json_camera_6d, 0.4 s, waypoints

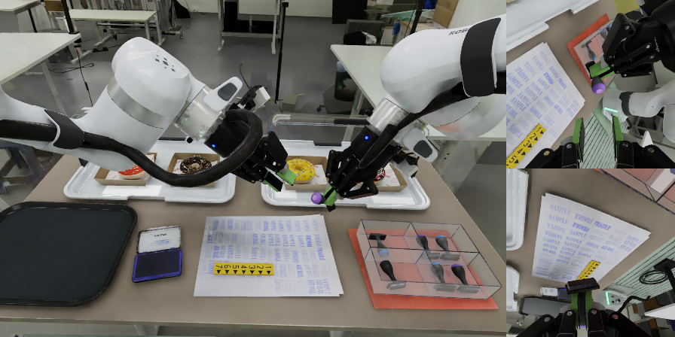R 156 62 601, -52 76 40, 39 63 -67, 9. L 57 24 552, 76 61 24, 54 -38 -75, 37. Camera 573, 3 -78 -63
{"right": {"position": [0.156, 0.062, 0.601], "rotation": [0.762, 0.190, 0.619, 0.392, 0.626, -0.674], "gripper": 0.009}, "left": {"position": [0.057, 0.024, 0.552], "rotation": [0.363, -0.700, 0.614, 0.543, -0.377, -0.750], "gripper": 0.037}}

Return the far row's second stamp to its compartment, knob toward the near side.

{"right": {"position": [0.222, 0.083, 0.614], "rotation": [0.644, -0.180, 0.744, 0.724, 0.457, -0.516], "gripper": 0.000}, "left": {"position": [0.061, 0.031, 0.552], "rotation": [0.609, -0.596, 0.523, 0.346, -0.394, -0.851], "gripper": 0.038}}
